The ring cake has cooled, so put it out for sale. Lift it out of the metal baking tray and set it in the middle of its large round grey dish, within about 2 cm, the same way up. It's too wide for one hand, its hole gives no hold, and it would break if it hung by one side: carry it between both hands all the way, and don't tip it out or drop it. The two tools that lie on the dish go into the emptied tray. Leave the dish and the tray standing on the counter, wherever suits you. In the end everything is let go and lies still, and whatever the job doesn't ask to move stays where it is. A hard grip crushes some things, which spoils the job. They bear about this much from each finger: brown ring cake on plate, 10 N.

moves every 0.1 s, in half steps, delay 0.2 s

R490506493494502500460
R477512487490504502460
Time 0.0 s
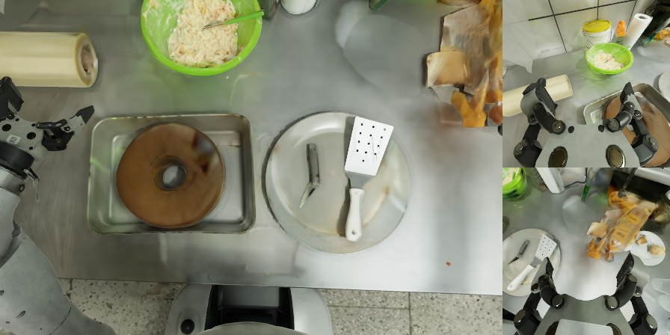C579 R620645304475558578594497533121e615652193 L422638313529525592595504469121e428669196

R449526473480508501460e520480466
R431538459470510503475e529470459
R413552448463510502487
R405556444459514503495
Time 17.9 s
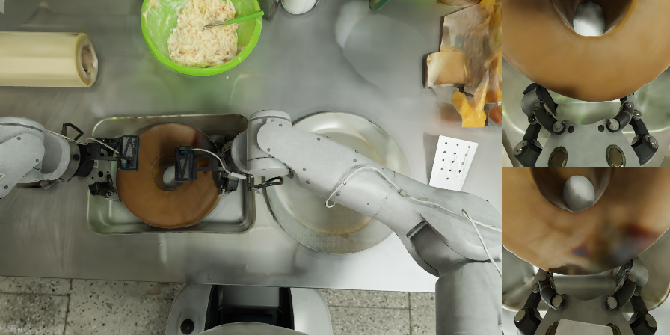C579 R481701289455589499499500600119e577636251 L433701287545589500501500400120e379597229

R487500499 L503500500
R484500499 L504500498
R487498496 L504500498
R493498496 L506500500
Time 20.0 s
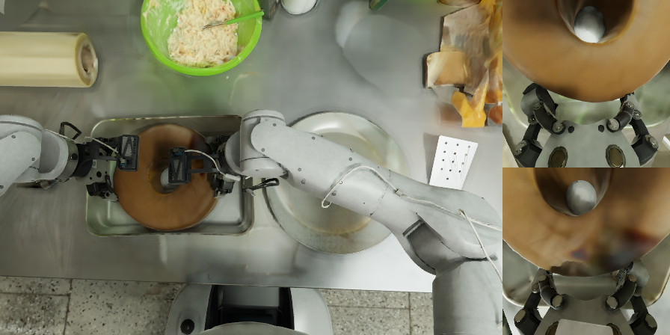C579 R479697287456590498498501600120e576634252 L432697286544590499501499400120e378595228

R498420511 L506422508
R498440511 L506440508
R498456511 L506456508
R499476507 L506476505
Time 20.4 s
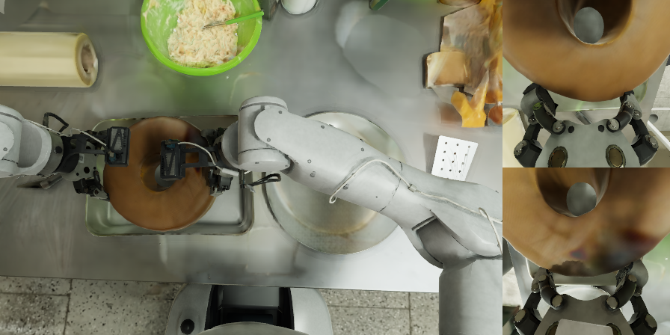C579 R478683287456590498498501600120e577629254 L433683286544590500501499400120e376592223

R497486506 L506486505e501488501
R497490506 L506492503e503490503
R497490506 L504492504
R497492506 L504492504
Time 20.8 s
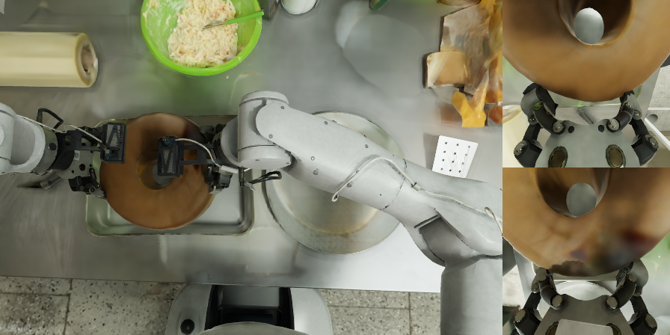C579 R478680288456590499498501600120e577628254 L433680287544590500501499400120e375591222

R497492506 L504494504
R497492506 L504494504
R497492506 L504494504
R497492506 L504494504
R499492507 L504494504
R499492507 L504494504
R497492506 L504494504
R506490505 L513492504
R516490506 L520492502
R536490505 L540492501
R550490505 L555492502
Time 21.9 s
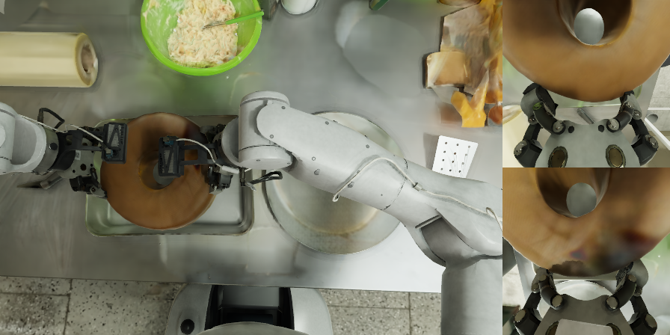C579 R479680288456590499498501600120e578628254 L434680287544590500501499400120e376590222

R563490505 L568490500
R570490504e566482481 L574490499
R555492504e554480485 L559490500
R557492506 L559490500
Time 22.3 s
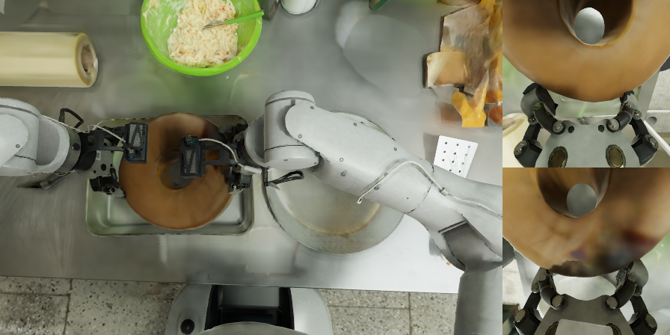C579 R489680287456590499498501600120e587627252 L444680286544590500502500400120e378588227

R567492504 L569492501
R563492505 L564492501
R560492506 L564492501
R567492504 L572494501
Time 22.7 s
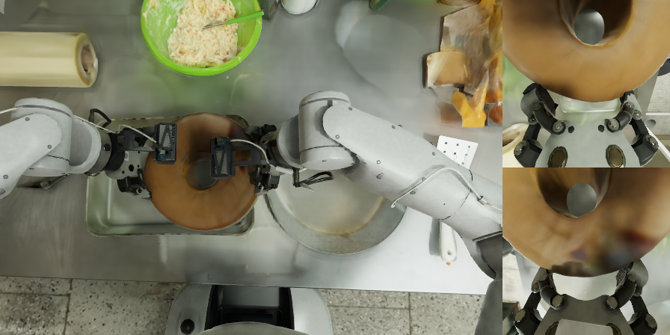C579 R502679287456590499498501600120e597625247 L456679286544590500502499400120e383586233

R561494504 L567494501
R558494504 L565494500
R565492503 L572494501
R561492504 L565492500
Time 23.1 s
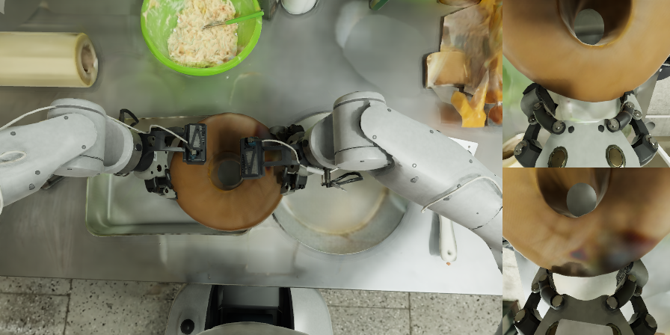C579 R514679287456590499498500600120e606623242 L469679286544590500502500400120e389585241

R560492506 L565492500e528512528
R567492504 L571492502e533516532
R561492504 L567492501
R561492504 L567492501
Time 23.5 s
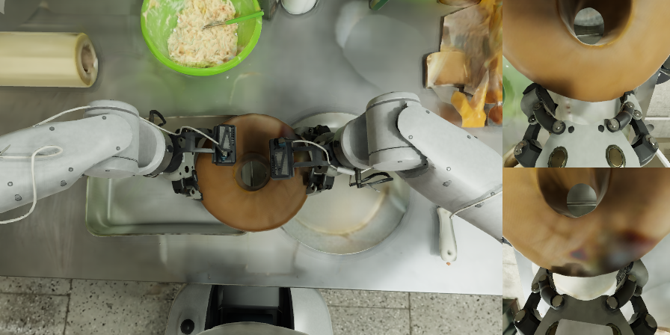C579 R527679286456590498497501600120e613622235 L481679285544590500502500400120e395585247

R567492504 L572494504
R558494504 L565492503
R558496504 L565494503
R567498504 L574498502e545522528
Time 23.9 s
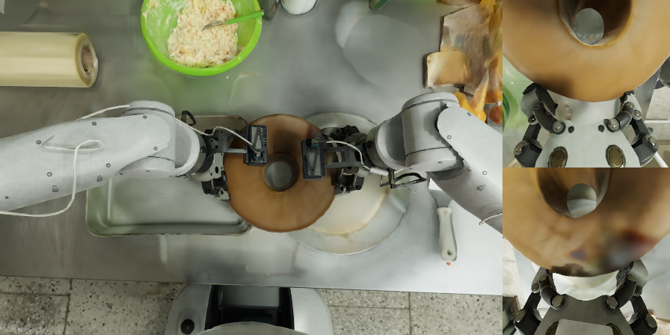C579 R540679286456590498498501600120e620620228 L494680285544590500502499400120e404586254

R560498506 L564496501e536522522
R558504504 L564502501
R565510505 L570508504
R553508505 L558506501
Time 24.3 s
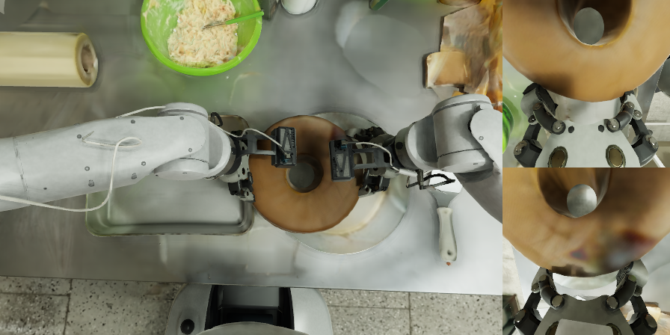C579 R551680285456590498497501600120e624618222 L506681284544590500501500400120e412589259

R550516505 L555512502
R557524506 L564522504
R548514503 L550512502e533530511
R541514508 L540514504e523532507
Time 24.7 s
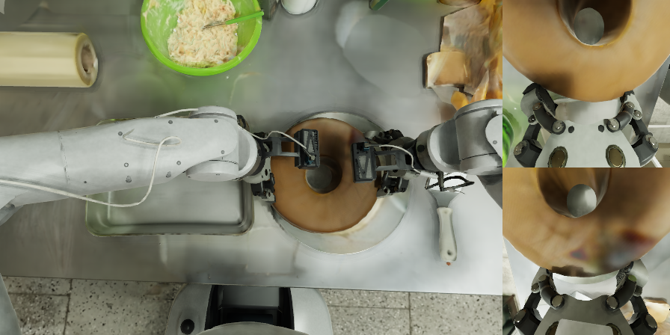C579 R562685285455589498498501600120e627614218 L516685284543590500501500400121e421593263

R536524508 L537526507
R527520506 L530522503
R515518508 L520520505
R508520510 L515522508
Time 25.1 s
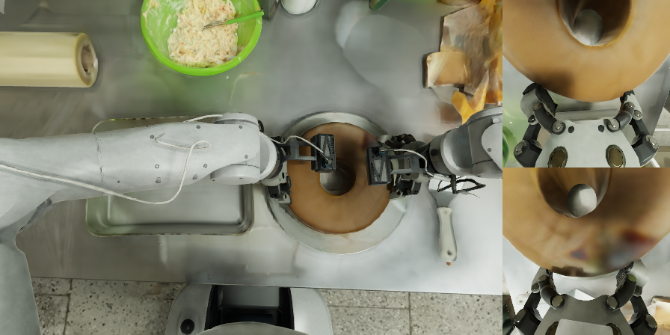C579 R569691284456590498498501600120e628606218 L524691283544590500501499400121e428599265

R505520507 L512522505
R502516507 L509516505
R499512507 L507512507
R498510509e498490509 L506510505
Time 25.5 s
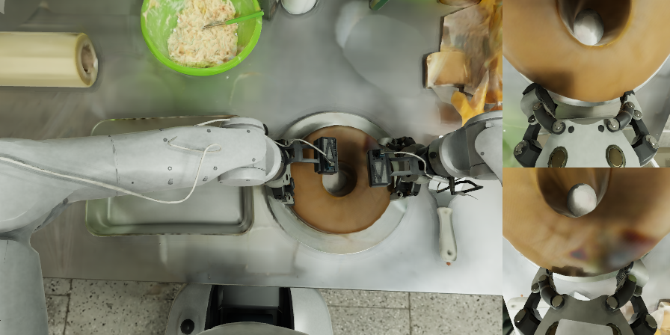C579 R571696285456590498498501600120e627607219 L526696284544590500501499400121e430602265

R496506507e496486510 L504510504
R496506504 L503510503
R496508504 L503512503
R497504506 L503508503e499514499
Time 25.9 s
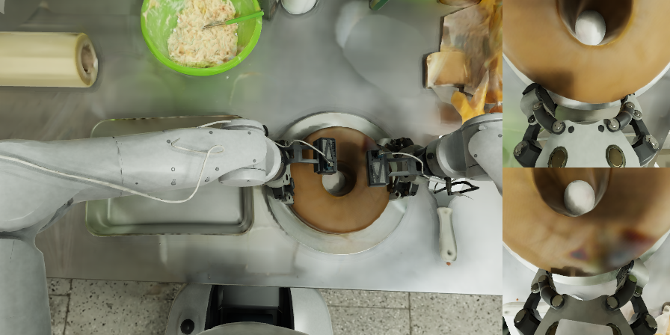C579 R571699285456590499499501600121e627607220 L526698284545590500501500400121e431604265

R499500504 L501504501e497514497
R499500504e496484507 L501504499
R499500504e496484507
R502498504
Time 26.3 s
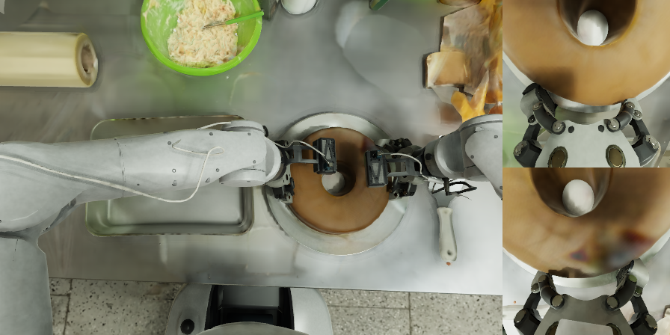C579 R571700285455589499499501600121e626607221 L526700284545589501502500400121e431605265

R502498504
hold
hold
R502498504
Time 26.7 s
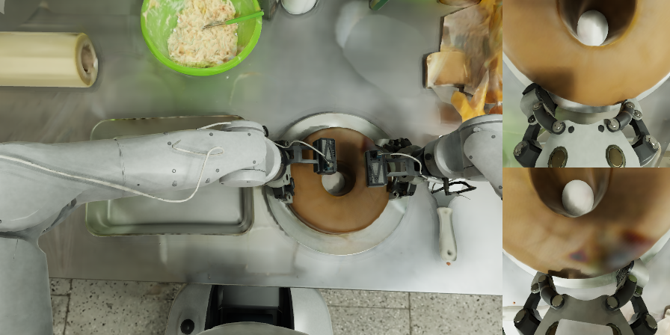C579 R571700285455589499498500600121e626605222 L526700284545589501502500400121e431606265

R502498504
R502498504
R502498504
R502498504
R502498504
R502498504
R506496503 L494500500
R510494504 L492498500
R520486505 L480488501
R529478507 L472480504
R537462510 L466458507
R542450511e508460483 L465442509
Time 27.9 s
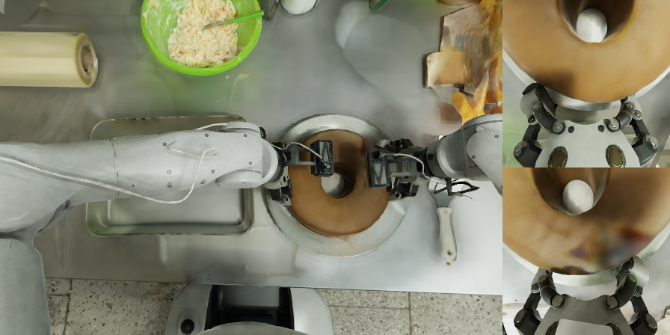C579 R572699284454589498497501600121e626604221 L525698283545589500501499400121e428604264

R541436508501510499500e505434483 L455430511501498501460
R543428504501512496500 L445428510501496501460
R544440496500526492460 L418446510502490504460e419480470
R543458488497538489460 L394464509499486507460e410492459
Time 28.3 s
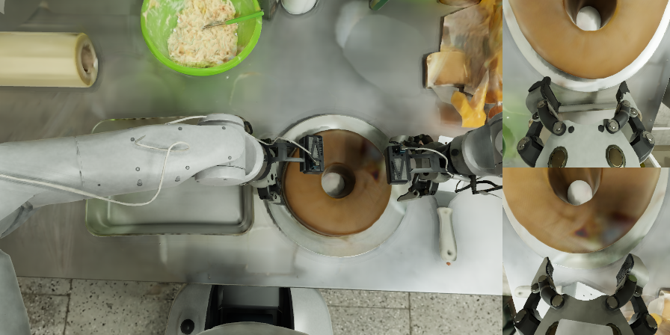C579 R578688284454589498501502600121e628597217 L517687283545589499501499400099e419598262

R543480474492552490460 L376484509496482510467
R545492468492562490475 L366492508496480510481
R543498461490564491487 L359496507496478510494
R538498464490566491500 L356496507495478512500e413506424
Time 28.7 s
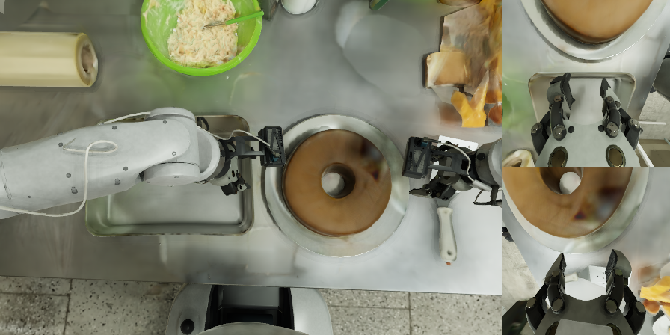C579 R586682280462592507532506594073e631593207 L496681283540592502511497401048e402595254

R535498464491566492500 L357496505496478513500e421512420
R534498463491564492500 L362496507498478511500
R531498463491566495500 L361496504496480510500
R532498464491566492500 L359496507496478510500
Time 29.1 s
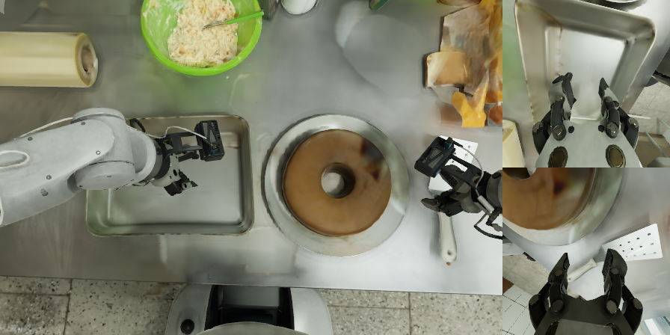C579 R595683272477596514573508568065e634605191 L467680283532595503526495403044e386595239

R534502463491564492500e491536459 L356498507496478513500
R535504459488564492500e494512468 L354496506496478513500
R537512456487562491500 L356498507498478511500e471516431
R535516459488558492500 L356502510496478510500e477516439
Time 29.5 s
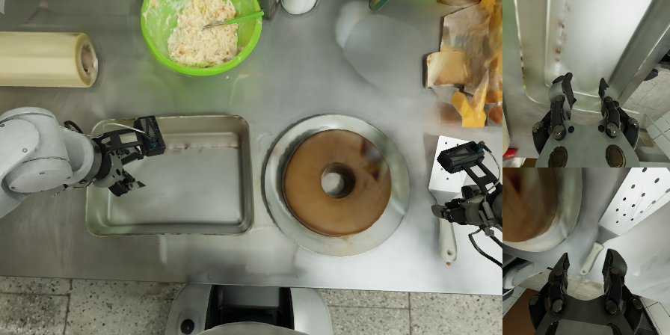C579 R602682265491598516597505526065e633617181 L440680283524597503538494408044e376595224

R525526469491542495500 L356508513495478509500
R519534479493530496500e503480497 L356510513496478510500
R511534485494516497500e506474503 L367520512496480510500
R511530488497506497500 L380530510496482507500
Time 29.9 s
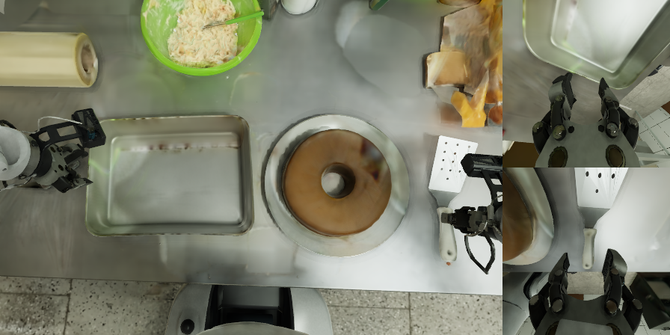C579 R608686259501599511599501490065e632618178 L412680285517599503551494414044e372597214

R507518493 L417546505497488506500
R507508495e501490501 L446558503499492504500
R507504498e503488503 L476550497
R507502495 L486538495
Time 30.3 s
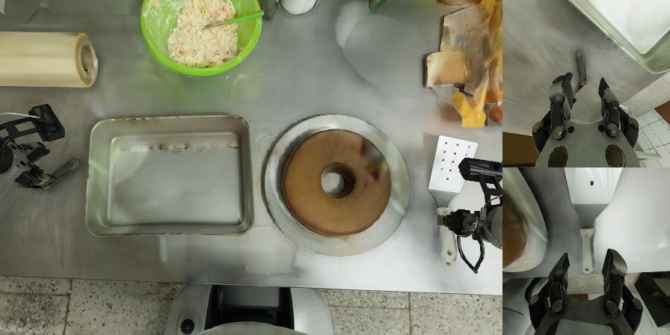C579 R608690257502599510599500486065e632615178 L393687287513599503559495420044e372597212

R506502497 L491518498
R504500498 L490506499
R504502498 L490500502
L492500500
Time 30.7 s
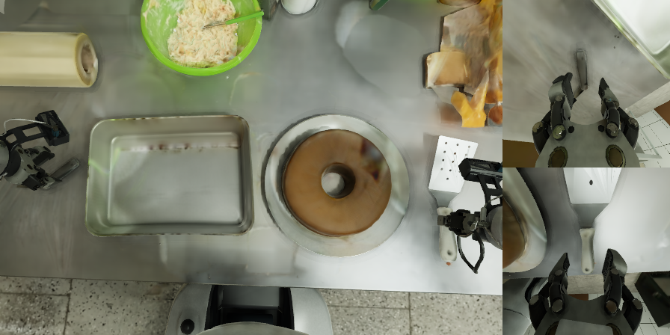C579 R609691257502600509599499485065e633614178 L391693286513599502559494420044e372598214

L492500500
L492500500
L493500499
L496500499
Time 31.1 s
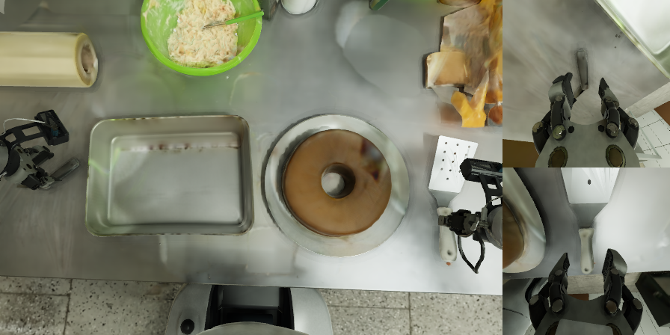C579 R609691257502600509599499484065e633614178 L391693287512599502560494420044e372598214

hold
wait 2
R500508500
R500518500
R500534497497498500500 L500514500500498500500
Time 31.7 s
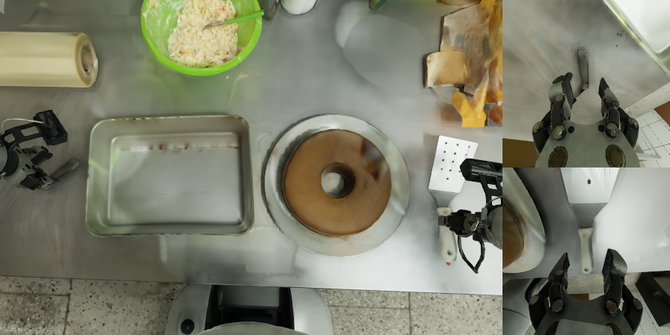C579 R609691257502600509599499484065e633614178 L390693287512599502560495420044e372598214

R498544496 L497526500499496501500
R500542494497498500500 L499540499
R500536494 L500546500500496500500
R500524497 L500538497
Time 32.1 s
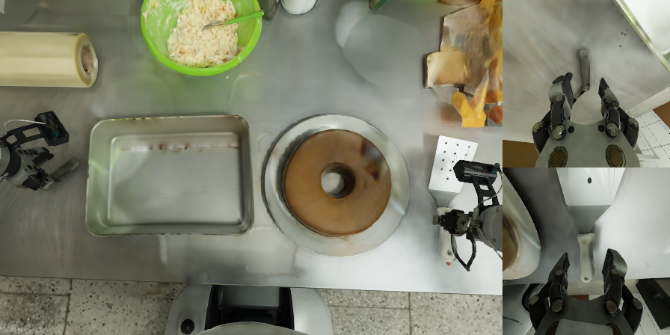C579 R609698257502600509599500485065e633613180 L390697287511599503561495421044e373599215

R500514497 L500524494
R499506499499498501460 L503510500499500499460
R499502499499498501460 L503504500499500499460
R500502500500500500460 L503502500500500500469
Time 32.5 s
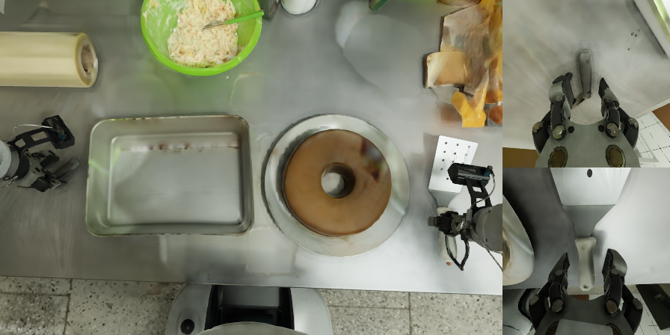C579 R609702257502600509599500485058e634612182 L389703286511599503563495422038e373600217

R500500500500500500464 L503502500500500500483
R499500499500498500464 L503502500500500500482
R499500499500498500464 L503502500500500500482
R500482500 L503484500
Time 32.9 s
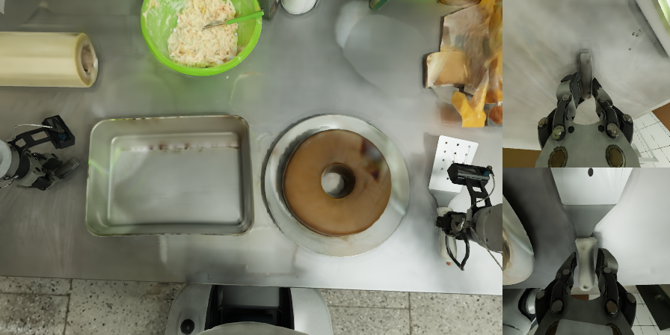C579 R609702257501600509599500485036e634612182 L389703287511599502563495422018e374600218

R500464500 L503464500
R497428506 L502426504
R497402506e498498479 L502400507
R498414511e499492489 L502414510
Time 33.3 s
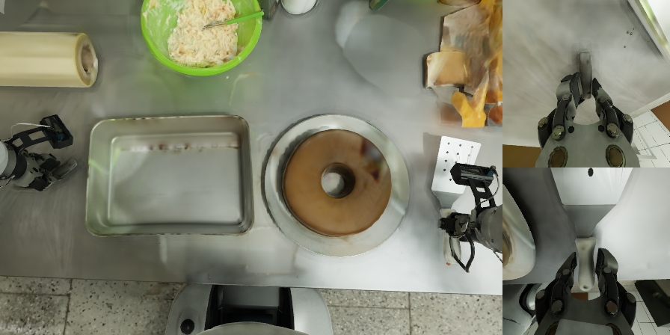C579 R609697256501600507599500486036e633612180 L390698286511599501563494422018e373599216

R502444504 L503440508
R500474500 L503470503
R500488506 L502488504
R500496503
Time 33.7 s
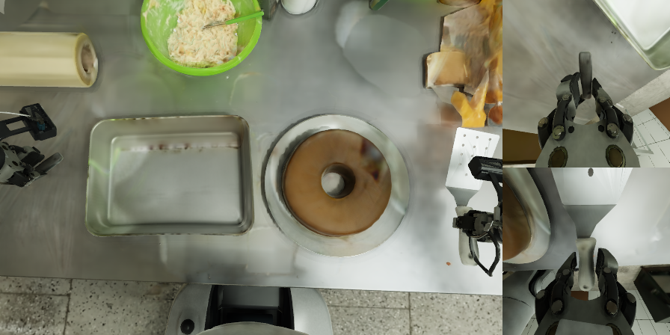C579 R609683256501600508599500486036e633612177 L390684286511599502563494422018e372597211

hold
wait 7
L514496502500504500490
L529492504500506500490
L563488511500514500490
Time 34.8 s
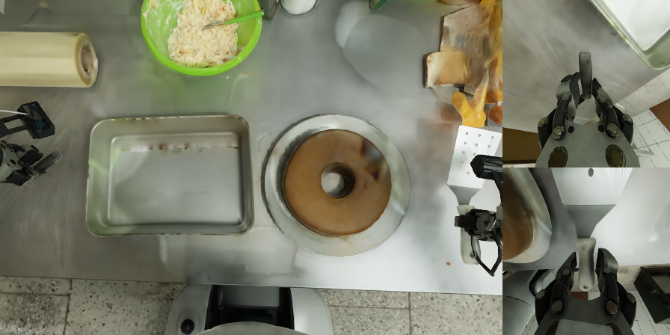C579 R609682257501600508599500486036e633612177 L390683286511599502562495422018e372597212

L589486516500520500490
L614488520501526499490
L623494520500528500490
Re503488503 L628500519500530500490
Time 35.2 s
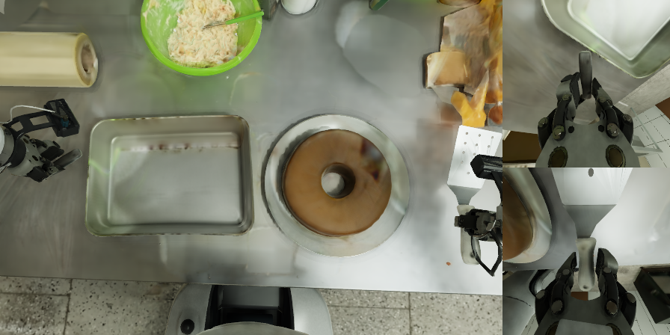C579 R609682257501600508599500486036e633612177 L404681289512599501554495416018e373597217

Re503486503 L628502519500530500490
R500504497 L627504518500530500490
L627506518500530500490e552520577
L610516516500524500490e551526568
